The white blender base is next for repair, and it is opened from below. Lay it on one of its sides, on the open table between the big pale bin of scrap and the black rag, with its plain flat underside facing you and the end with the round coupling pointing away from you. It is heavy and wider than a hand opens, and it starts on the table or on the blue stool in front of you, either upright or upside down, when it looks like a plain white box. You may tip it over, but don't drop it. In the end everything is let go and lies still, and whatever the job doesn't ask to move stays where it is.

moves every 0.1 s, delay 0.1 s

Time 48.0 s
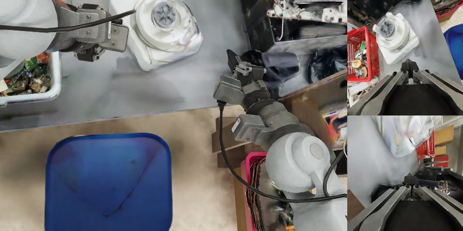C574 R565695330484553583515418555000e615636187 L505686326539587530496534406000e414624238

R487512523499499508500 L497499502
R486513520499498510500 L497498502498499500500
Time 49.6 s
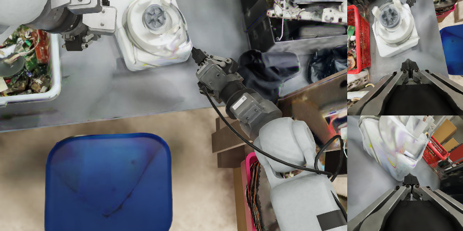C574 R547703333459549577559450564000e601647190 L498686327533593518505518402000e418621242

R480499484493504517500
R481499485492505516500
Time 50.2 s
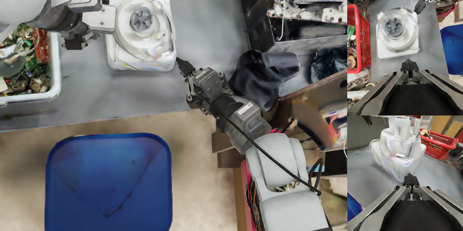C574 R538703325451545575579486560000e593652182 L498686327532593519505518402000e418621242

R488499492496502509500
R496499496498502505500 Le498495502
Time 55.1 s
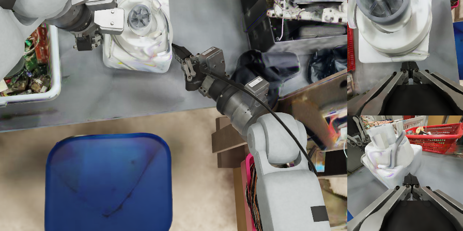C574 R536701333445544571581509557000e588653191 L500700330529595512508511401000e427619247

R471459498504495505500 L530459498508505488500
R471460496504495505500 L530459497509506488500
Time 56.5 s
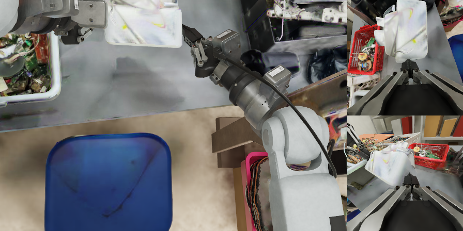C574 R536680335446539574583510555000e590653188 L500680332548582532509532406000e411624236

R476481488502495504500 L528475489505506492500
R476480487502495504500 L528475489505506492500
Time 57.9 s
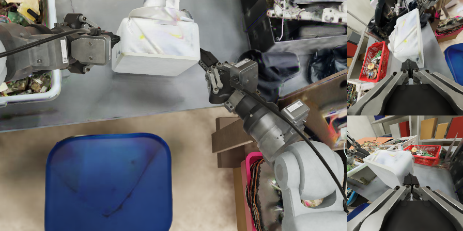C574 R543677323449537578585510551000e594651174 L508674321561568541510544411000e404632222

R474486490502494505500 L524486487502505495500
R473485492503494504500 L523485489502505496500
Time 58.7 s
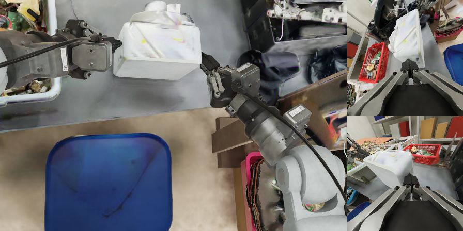C574 R544677322448536578585511551000e594651173 L508675320562567541511545411000e403632221

R473486493502494504500 L523485491502505496500
R473486493502494504500 L523485491502505496500
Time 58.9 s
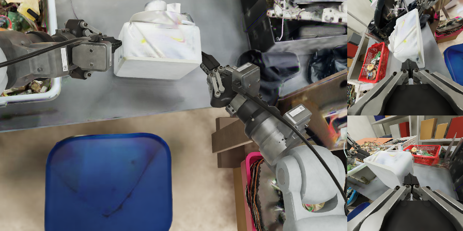C574 R544677322448536578585511551000e594651173 L508675320562567541511545411000e403632221

R473486493502494504500 L523485491502505496500
R473486493502494504500 L523485491502505496500
R473486493502494504500 L523485491502505496500
R474490494502494504500 L522489492502505496500
R476495495502495504500 L521493492502505496500
R477501495501495503500 L518499491501504497500
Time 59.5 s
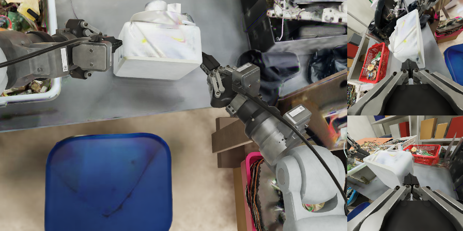C574 R544678322448536578585511551000e594651173 L509675320562566542510546412000e403633220

R478504495501495503500 L516502491500503498500
R479502495501496503500 L515501492500503498500
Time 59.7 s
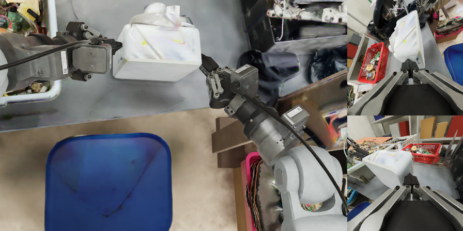C574 R544681321448536577585511552000e593651173 L508677319562567541510545411000e403633220

R481499499501496502500 L515498497501503497500
R482496501501496502500 L514495501501503497500
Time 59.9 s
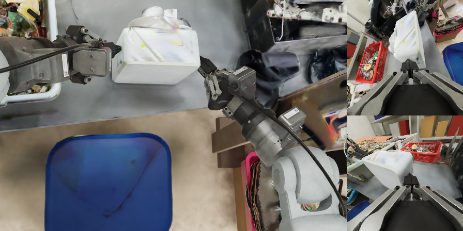C574 R544682321448536577585512551000e593651173 L508678319562567541510545411000e404633220

R482496502501496502500 L513496501500503498500
R482496499501496502500 L513495498500503498500
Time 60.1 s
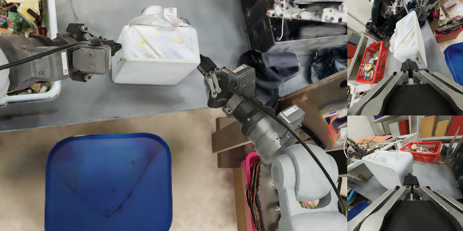C574 R544683323448537577585512551000e593651174 L508679321562567541510545411000e404633220

R482496500501496502500 L513495499501503498500
R482496502501496502500 L514496501501503498500
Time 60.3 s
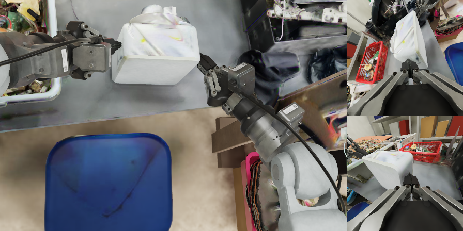C574 R544683323448536577585512551000e593652175 L508679321562567541510545411000e405633221

R482496502501496502500 L513496501500502498500
R481496499501496502500 L512497498
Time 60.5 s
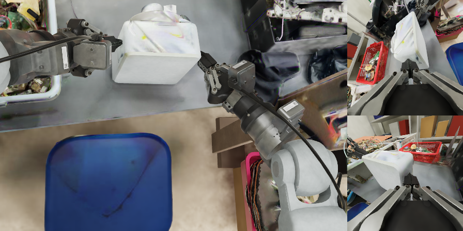C574 R544683325448536577585511552000e593652176 L509679322563566541510545411000e405633221

R481496496500496502500 L513497495500503498500
R481496496500497502500 L513497494500503498500
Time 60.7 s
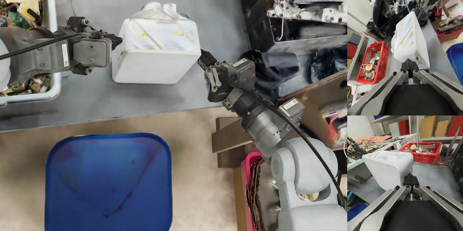C574 R544683325448536577585511552000e593652177 L509679323563566541510545412000e405633222

R481496495500497502500 L513497494500503498500
R481496495501496502500 L513497494
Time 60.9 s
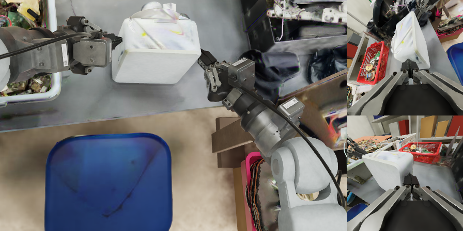C574 R544683325448537577585511551000e593652177 L509679323563566541510546412000e405633222

R481496495501496502500 L513497494
R481497495501496502500 L513497494
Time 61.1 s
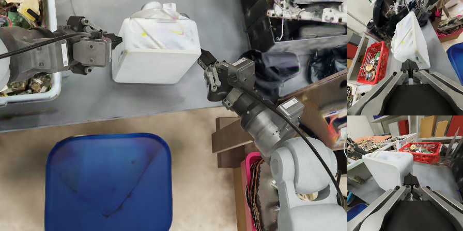C574 R544683326449536578585511551000e593652177 L509679323563566541510546412000e405633222

R482497494500496502500 L513497494
R482497494500496503500 L513497494
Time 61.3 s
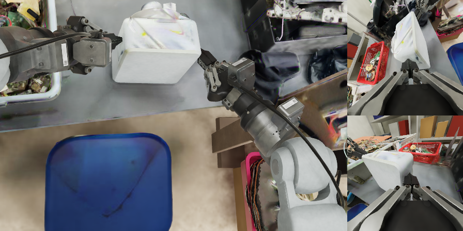C574 R544683326449536578585511551000e593652177 L509679323563566541510546412000e405633222

R485496496500496502500 L511498494500502499500
R488496498500497502500 L509498495
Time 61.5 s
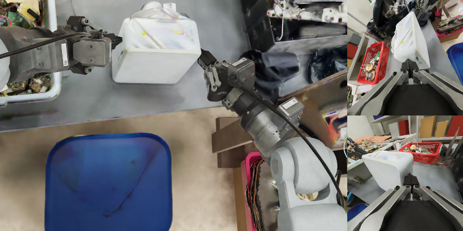C574 R544683326448536577585511551000e593652177 L509679323563566541510546412000e405633222

R495497499500498501500 L504499497500501499500
R501499500500499501500 L498500498500500500500
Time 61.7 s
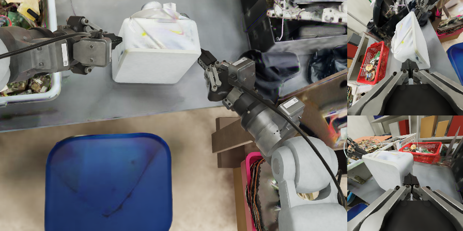C574 R544683326448537577585511552000e593652177 L509679323563566541510546412000e405633222

R504498497 L495498494
R508497494 L491496492
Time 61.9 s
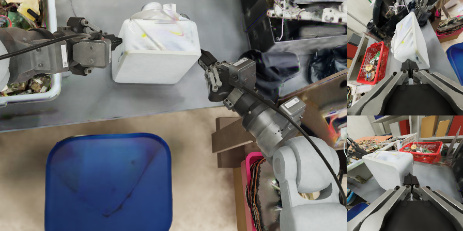C574 R544682325447536577584512552000e593651177 L508678322563566541510546412000e405633221

R509496486 L492493486
R506494481 L494491480
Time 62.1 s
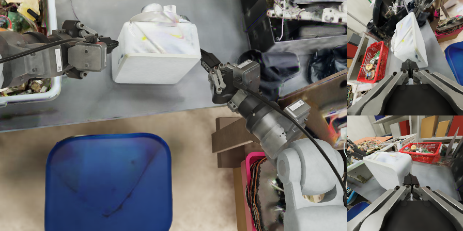C574 R546681323447536577584512552000e595651174 L506677320562566541510546412000e402632219

R502491474 L498489473
R501490471 L498488470
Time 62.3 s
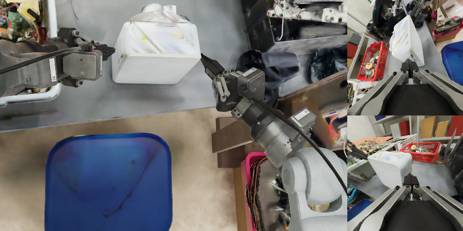C574 R547680319447536577584512553000e596650171 L505676316562566541510545411000e400632216

R500490468501500500530 L500488468500501499530
R500490468501500500530 L501488468500501499530
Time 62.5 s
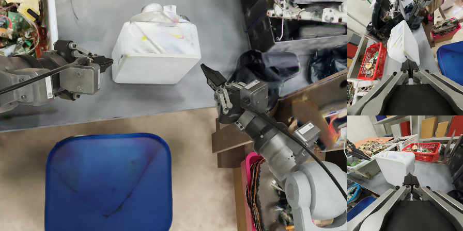C574 R547678311447535577584512553006e597648163 L505674308563566541510545411006e396632212

R498490467500500500540 L501488468500500500540
R498489468500500499540 L501488467501500500540
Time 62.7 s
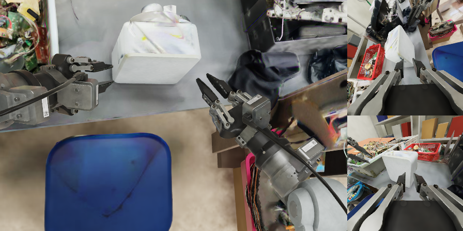C574 R547677306447535577584512553028e597646158 L504672303563567541510545411028e394631209

R497489467500500500540 L502488467501501499540
R497490467500500500540 L501489466500501499540
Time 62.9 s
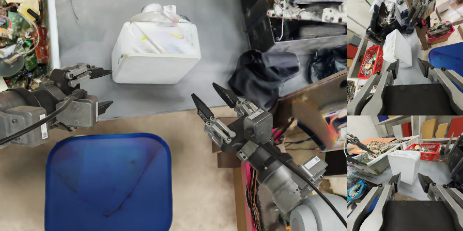C574 R547674300447536577584512553056e597644152 L505670297563566541510545411055e391631205

R498494480500500500537 L501493480500500500538
R498498493500500500524 L501497493500500500525
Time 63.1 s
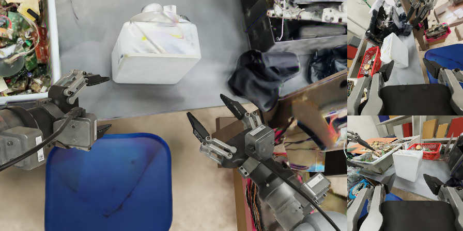C574 R546673294447536577584512553082e597641146 L505668291563566541510545411082e389630202

R500499500500500500511 L500498501501500500512
hold
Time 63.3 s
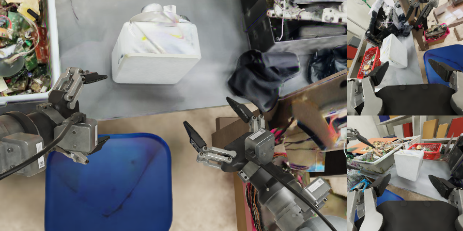C574 R546673293447536577584512553098e597641145 L505668290563566541510545411099e389630201

hold
hold
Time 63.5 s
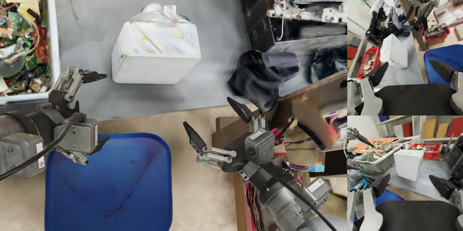C574 R546673293447536577584512553099e597641145 L505668290563566541510545411100e389630201

hold
hold
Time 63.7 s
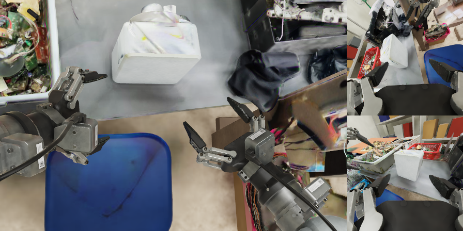C574 R546673293447536577584512553099e597641145 L505668290563566541510545411100e389630201

hold
hold
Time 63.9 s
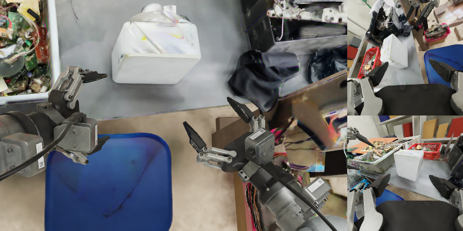C574 R546672293447536577584512553099e597641145 L505668290563566541510546412100e389630201

hold
hold
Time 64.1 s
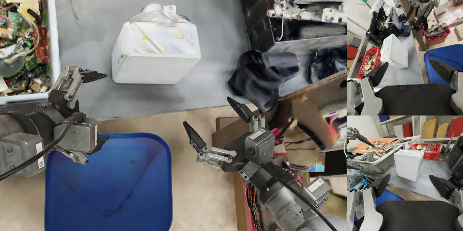C574 R546672293447536577584512553099e597641145 L505668290563566541510546412100e389630201

hold
hold
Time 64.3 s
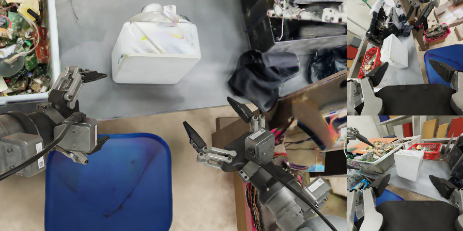C574 R546672293447536577584512553099e597641145 L505668290563566541510546412100e389630201

hold
hold
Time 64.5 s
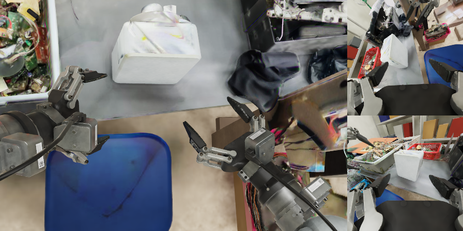C574 R546672293447536577584512553099e597641145 L505668290563566541510546412100e389630201

done
